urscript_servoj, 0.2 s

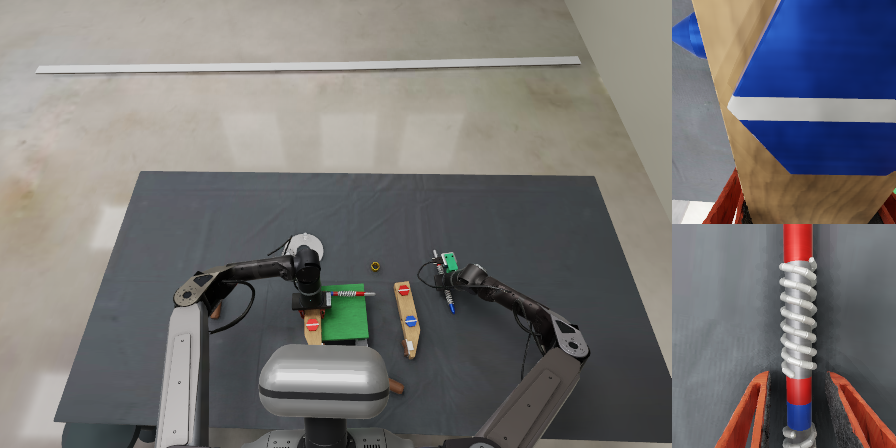R joints 17 128 -86 -32 -57 44, 504 -367 17, 33 4 -94, 12 -99 0, 29. L joints -28 166 -85 -1 89 -84, 371 59 111, -26 -1 -96, 4 -100 0, 46. Camera 52 -24 1212, 50 1 -87, -1 -100 -2
servoj([0.3002, 2.2339, -1.4929, -0.5560, -0.9917, 0.7672]) # right
rq_move(179) # right
servoj([-0.4936, 2.9006, -1.4800, -0.0202, 1.5533, -1.4661]) # left
rq_move(136) # left

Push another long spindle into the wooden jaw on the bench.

servoj([0.2937, 2.2327, -1.4913, -0.5695, -0.9826, 0.7720]) # right
rq_move(255) # right
servoj([-0.4901, 2.9016, -1.4833, -0.0144, 1.5478, -1.4632]) # left
rq_move(250) # left
